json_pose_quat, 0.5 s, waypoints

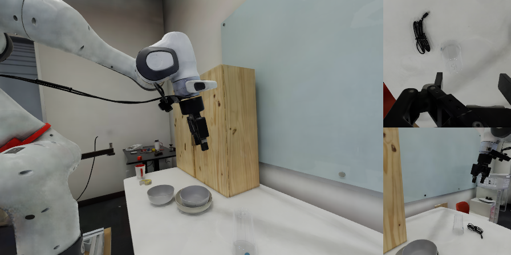R 406 -37 411, 22 2 -97, 24 97 8, 73. Camera 153 -476 498, 45 89 -5, 89 -45 -6
{"arm": {"position": [0.406, -0.037, 0.411], "rotation": [0.110, 0.127, 0.985, 0.027], "gripper": 0.073}}

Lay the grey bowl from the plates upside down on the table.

{"arm": {"position": [0.419, 0.016, 0.359], "rotation": [0.104, 0.184, 0.976, 0.053], "gripper": 0.066}}
